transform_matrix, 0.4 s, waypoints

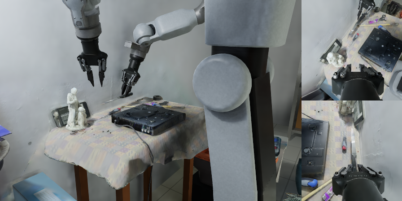R 561 -111 62, 15 34 -93, 99 2 17, 19. L 418 158 178, 24 -32 -92, -82 -57 -2, 27. Camera -238 682 352, 60 -75 -27, -78 -63 0
right matrix: -0.076 0.986 0.150 0.561 0.940 0.021 0.339 -0.111 0.331 0.167 -0.929 0.062; gripper: 0.019
left matrix: 0.515 -0.823 0.241 0.418 -0.758 -0.568 -0.321 0.158 0.401 -0.018 -0.916 0.178; gripper: 0.027

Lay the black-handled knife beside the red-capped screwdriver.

right matrix: -0.095 0.985 0.144 0.558 0.938 0.040 0.344 -0.043 0.333 0.168 -0.928 0.057; gripper: 0.005
left matrix: 0.587 -0.763 0.273 0.399 -0.692 -0.647 -0.320 0.181 0.421 -0.001 -0.907 0.190; gripper: 0.028
